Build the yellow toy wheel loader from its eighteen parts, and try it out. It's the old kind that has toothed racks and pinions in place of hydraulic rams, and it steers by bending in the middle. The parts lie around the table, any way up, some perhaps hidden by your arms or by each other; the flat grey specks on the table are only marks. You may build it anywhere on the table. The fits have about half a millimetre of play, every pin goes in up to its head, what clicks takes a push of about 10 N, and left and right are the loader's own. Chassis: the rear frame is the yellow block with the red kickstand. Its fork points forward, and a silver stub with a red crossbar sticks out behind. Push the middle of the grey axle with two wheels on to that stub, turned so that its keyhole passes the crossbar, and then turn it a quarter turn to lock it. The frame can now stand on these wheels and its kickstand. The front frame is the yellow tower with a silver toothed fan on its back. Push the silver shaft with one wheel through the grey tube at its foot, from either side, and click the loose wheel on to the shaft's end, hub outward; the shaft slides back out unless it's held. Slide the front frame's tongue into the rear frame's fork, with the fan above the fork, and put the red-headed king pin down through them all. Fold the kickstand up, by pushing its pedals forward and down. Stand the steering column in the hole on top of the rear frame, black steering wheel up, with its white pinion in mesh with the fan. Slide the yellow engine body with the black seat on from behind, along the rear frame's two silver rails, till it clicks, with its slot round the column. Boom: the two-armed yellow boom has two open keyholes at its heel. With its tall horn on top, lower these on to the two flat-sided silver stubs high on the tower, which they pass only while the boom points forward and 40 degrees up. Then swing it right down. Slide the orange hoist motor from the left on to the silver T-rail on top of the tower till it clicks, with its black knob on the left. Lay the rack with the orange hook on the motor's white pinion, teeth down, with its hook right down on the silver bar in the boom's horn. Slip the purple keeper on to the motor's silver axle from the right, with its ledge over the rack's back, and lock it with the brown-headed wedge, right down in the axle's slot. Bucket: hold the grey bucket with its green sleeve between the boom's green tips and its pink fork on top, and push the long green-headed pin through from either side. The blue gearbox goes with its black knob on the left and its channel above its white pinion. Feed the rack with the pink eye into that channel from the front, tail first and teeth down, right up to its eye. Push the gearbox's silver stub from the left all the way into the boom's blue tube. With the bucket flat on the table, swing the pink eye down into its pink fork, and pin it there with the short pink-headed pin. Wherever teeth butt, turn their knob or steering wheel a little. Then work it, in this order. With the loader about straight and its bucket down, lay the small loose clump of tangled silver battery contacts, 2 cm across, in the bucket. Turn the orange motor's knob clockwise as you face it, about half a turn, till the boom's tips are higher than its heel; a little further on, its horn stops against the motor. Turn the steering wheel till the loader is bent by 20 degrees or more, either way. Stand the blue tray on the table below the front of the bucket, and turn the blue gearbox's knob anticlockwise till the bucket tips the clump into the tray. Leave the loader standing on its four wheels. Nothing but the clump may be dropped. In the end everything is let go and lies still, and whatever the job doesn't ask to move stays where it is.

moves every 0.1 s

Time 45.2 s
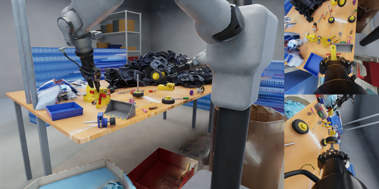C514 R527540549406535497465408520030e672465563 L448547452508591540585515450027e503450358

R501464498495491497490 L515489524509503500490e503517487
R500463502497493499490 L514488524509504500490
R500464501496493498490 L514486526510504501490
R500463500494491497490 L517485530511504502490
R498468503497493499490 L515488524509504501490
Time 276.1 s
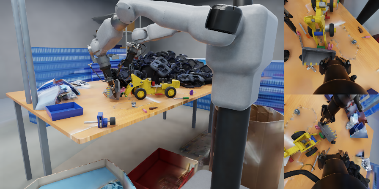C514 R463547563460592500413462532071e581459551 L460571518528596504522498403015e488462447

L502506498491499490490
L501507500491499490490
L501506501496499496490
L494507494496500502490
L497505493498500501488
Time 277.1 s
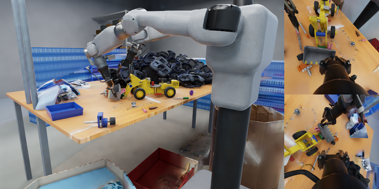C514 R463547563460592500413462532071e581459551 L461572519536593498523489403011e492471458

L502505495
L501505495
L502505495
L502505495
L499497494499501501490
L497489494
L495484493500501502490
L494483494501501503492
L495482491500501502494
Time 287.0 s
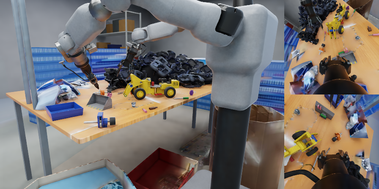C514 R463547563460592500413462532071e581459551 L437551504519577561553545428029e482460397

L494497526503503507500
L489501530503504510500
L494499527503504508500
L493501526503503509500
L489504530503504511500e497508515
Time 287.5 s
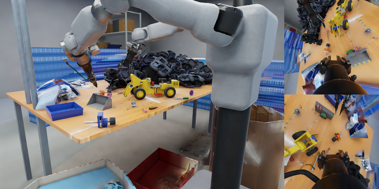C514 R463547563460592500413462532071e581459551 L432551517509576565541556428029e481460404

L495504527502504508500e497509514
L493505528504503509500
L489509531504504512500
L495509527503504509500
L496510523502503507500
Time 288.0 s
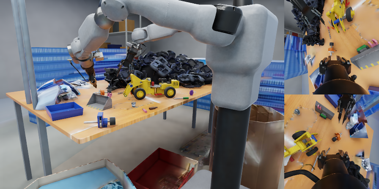C514 R463547563460592500413462532071e581459551 L428554530500573568526566429029e480464413

L495511520502503508500
L497512519502503508500
L497511515502502506500e498512508
L499507508501501503500e499510503
L501505508
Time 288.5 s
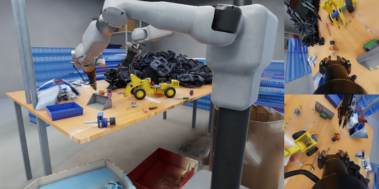C514 R463547563460592500413462532071e581459551 L426559537495571570516570431029e479468418

L500504509501501501500
L501506509
L501505508501501501500
L501504508
L501505507501501502500
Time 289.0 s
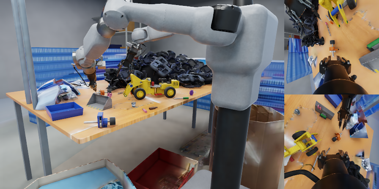C514 R463547563460592500413462532071e581459551 L425561540494570571514571431029e479470420

L501504508
L502504505
L502502503
L501500502
L501499502
L501499502
L501499502
L501499502
L501500502
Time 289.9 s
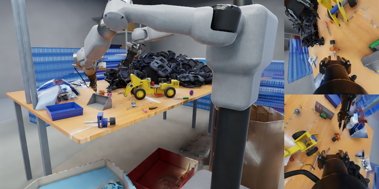C514 R463547563460592500413462532071e581459551 L425562541494570572513572431029e479471422

hold
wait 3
L502503504499501494500
L502506508498502489500
L497508509499501493500
L494508508500499497500
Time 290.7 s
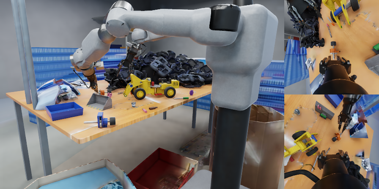C514 R463547563460592500413462532071e581459551 L426565545503571571519569430029e480476429

L497509506
L499507506
L500506504
L500505505
L500505505e501511503
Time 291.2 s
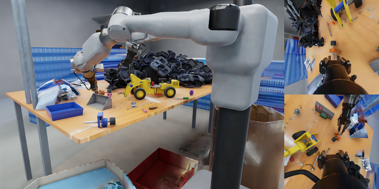C514 R463547563460592500413462532071e581459551 L426568548503571570520569430029e480479432

L500505505e500511502
L500502503500500500471
L499501500500500500471
L499500500500500500481
L499500499500500500489
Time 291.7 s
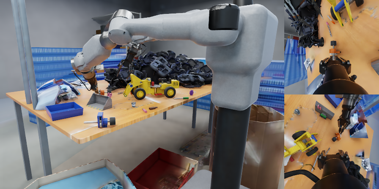C514 R463547563460592500413462532071e581459551 L426569549503571571520569430012e481482433

L500500499500500500489
L500500500500500500489
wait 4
L500496499
L500491499
L500479500
L499469501
L505459499
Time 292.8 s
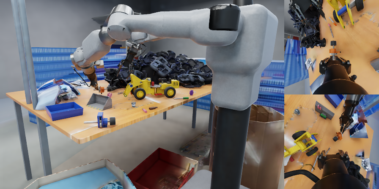C514 R463547563460592500413462532071e581459551 L427561548503571570520568430012e480477430

L512454496
L522449494
L528448493e500472464
L535450491e502475461
L538451490
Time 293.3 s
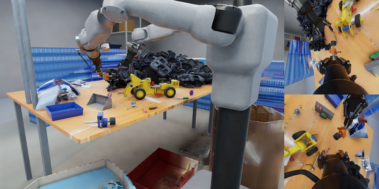C514 R463547563460592500413462532071e581459551 L437539543503571570521568430012e480463414

L543456489499505503490
L545459487496509505490
L541469487495511507490
L534476488495512509490
L525486490495510507490
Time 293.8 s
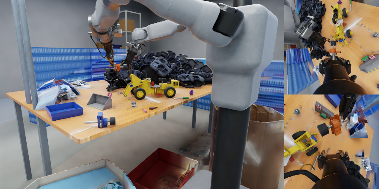C514 R463547563460592500413462532071e581459551 L456523537506577564502564423012e483452404

L526488491494511507490
L529490488493513509490
L522492494496509506490
L521495493496509506490
L525498489493512509490
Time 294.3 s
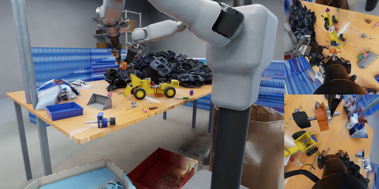C514 R463547563460592500413462532071e581459551 L468520532506584555480555419012e485447403

L532498489492515511490
L532500489492515511490
L530504489492515510490e503493503
L530506489492515510490e502495504
L530508491493515510490
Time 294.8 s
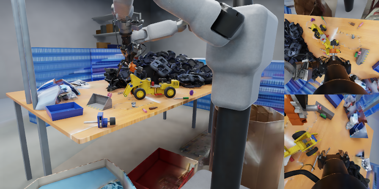C514 R463547563460592500413462532071e581459551 L482522526502591541450536421012e487442405

L530510490493516510490
L528512490492515510490
L526513490492515511490
L526516491492516511490
L525518490492515510490
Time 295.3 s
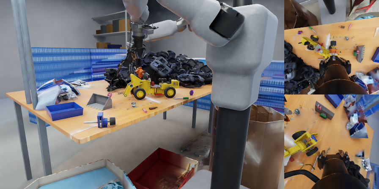C514 R463547563460592500413462532071e581459551 L495530521494596529426515435012e489438411

L525520490492515510490
L524522490492515510490
L523524491492515510490
L522527490491515510490
L520528490491515510490
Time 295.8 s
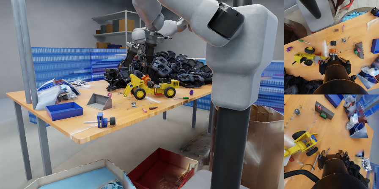C514 R463547563460592500413462532071e581459551 L506541517482597519410492456012e492436423

L518530490491515510490
L516531491491515510490
L515529492492514510490
L509519494495509506490
L506516495495508505490
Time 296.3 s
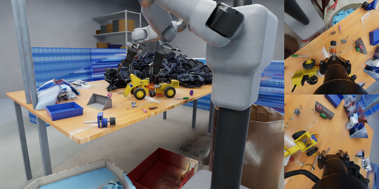C514 R463547563460592500413462532071e581459551 L512553515471595513406474479012e494437436

L503516496494509507490e510497522
L505517495494509506490e511497523
L502510496497506504490
L500507498499502502490
L500509498
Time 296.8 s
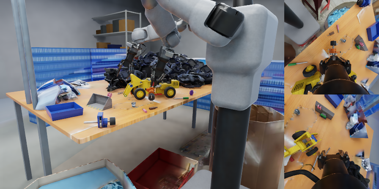C514 R463547563460592500413462532071e581459551 L514558514465593511406466489012e497437443

L499509498
L499508498499501501490
L499508499
L499509499
L498506499
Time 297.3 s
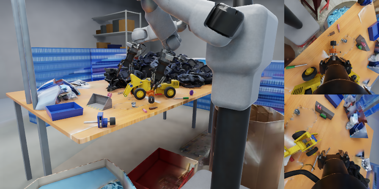C514 R463547563460592500413462532071e581459551 L514562513465593511407466491012e497439445

L499503499
hold
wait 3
L498503498500501501490
L497505497500502501490
L499507496
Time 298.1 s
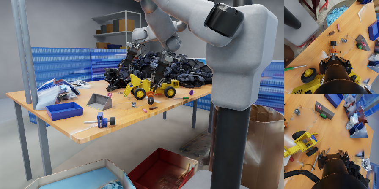C514 R463547563460592500413462532071e581459551 L513564513464593511407465492012e496440446

L500507497
L501507498
L501508499
L501505499
L500500500
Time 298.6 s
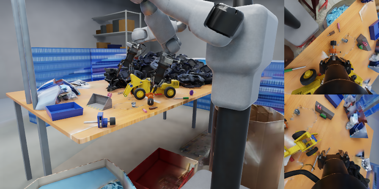C514 R463547563460592500413462532071e581459551 L513566513464592512407464492012e496442446

L500500500
hold
hold
hold
L500500499500500500514
L500500499500500500507
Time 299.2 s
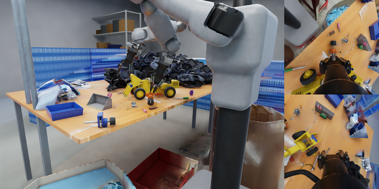C514 R463547563460592500413462532071e581459551 L513566514464593511407465492012e496442446

hold
hold
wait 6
L502496500
L503492500
L506483499
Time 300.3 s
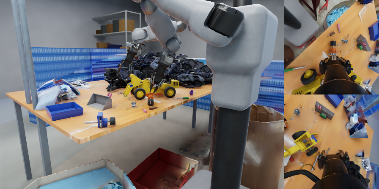C514 R463547563460592500413462532071e581459551 L514564513464593511407465492019e496440444

L509475499
L507478497507503498500
L504484495514505495500
L503495485515505493529
L502500483515505492529
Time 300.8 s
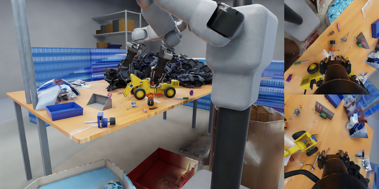C514 R463547563460592500413462532071e581459551 L515556511471591531404472492034e490440425

L501506479514505492521e483519433
L499509477514504492505e489523429
L498509476514504492500
L497510477514504491500
L498511478513504491500
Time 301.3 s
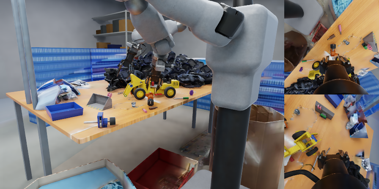C514 R463547563460592500413462532071e581459551 L513558502488581557401488497047e486455388

L497511480514504492500
L497512485514503492500
L497514487514503491500
L496516498509502494500
L494518504503499497500
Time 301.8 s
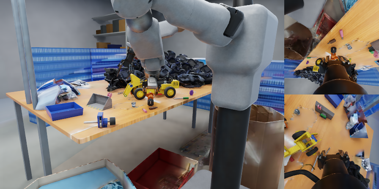C514 R463547563460592500413462532071e581459551 L513563498501567574400500502047e492469364

L498513508
L498509506501500500500
L499506506
L499507506
L499506506
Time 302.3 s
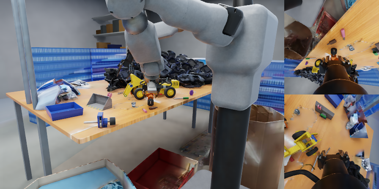C514 R463547563460592500413462532071e581459551 L513567501502566575400501502047e489468371

L498506506
L498506506
L499504505
L499502503
L498500501
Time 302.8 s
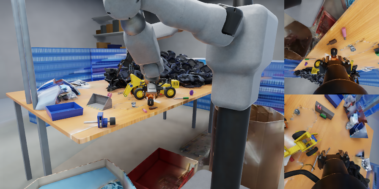C514 R463547563460592500413462532071e581459551 L513569503502566575400501502047e487468375

L498500501
hold
hold
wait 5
L499504504503501500500
L499507507507502500500
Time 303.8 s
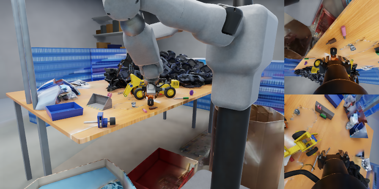C514 R463547563460592500413462532071e581459551 L512569505502563578400500503047e486469376

L499511506505501500500
L500512504
L501508505
L501505506
L500505506
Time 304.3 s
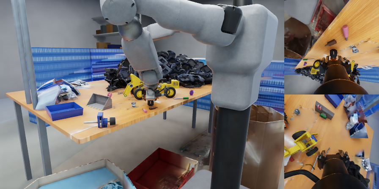C514 R463547563460592500413462532071e581459551 L512573508503561579400500503047e484471381

L500504506
L500504505
L500502503500500500460
L500501500500500500460
L500500500500500500464
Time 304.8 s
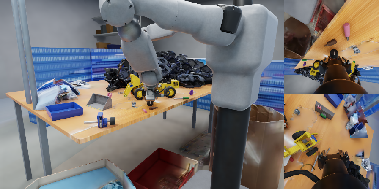C514 R463547563460592500413462532071e581459551 L512574510503561579400500503032e483471384

L500500500500500500469
L500500500500500500469
L500500500500500500469
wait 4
R509497499497498501460 L500495500
R519495498494495502460 L500490500
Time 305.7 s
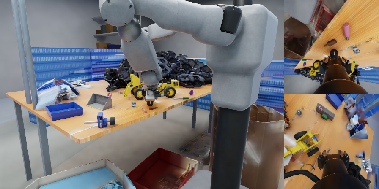C514 R466547562459591497413462531051e584459553 L512573509503561579400500503032e483470384

R530492500491493504460 L501477502499499500490
R534491496490492505460e544504529 L502467505497497500490
R528493496492494503470e536507522 L502468507498498500490
R527495492492494503484 L503469514494496500490
R531494491491493504500 L503470518489493500490
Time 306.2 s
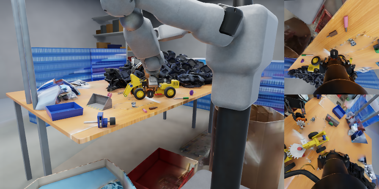C514 R480543561454586478412460527000e602460563 L512562511497570571400502494032e484464385

R531494498493495503500 L507467523492496501490
R530493496493494503500 L505471524493495501490
R532491492492492503500 L502475524491493501490
R532493498493494503500 L502474526492495501490
R532493495492494503500e533515510 L499478527493495501490
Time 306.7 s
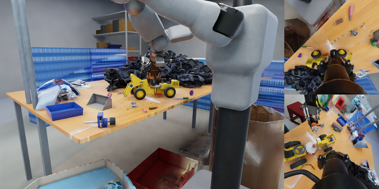C514 R496539560453580463412458522000e618462569 L514551522491581557401501483032e484451405

R535493493491493503500e534518510 L496482529492494501490
R530495496493495503500 L496485526494496501490
R526496493493494503500 L494489523498498501490
R524497491492493504500 L494495518
R521500495493495503500 L496498515499499500490
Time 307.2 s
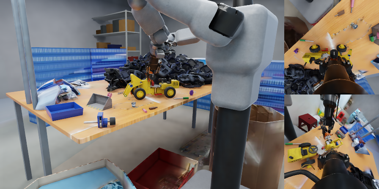C514 R510536557453571447412455518000e631468572 L513547532487586550403499478032e486445419

R517500495494496502500 L497500511
R511499495496497501500e509512502 L497499508
R504504495e504513502 L499499504
R499505494498499501500
R498506493
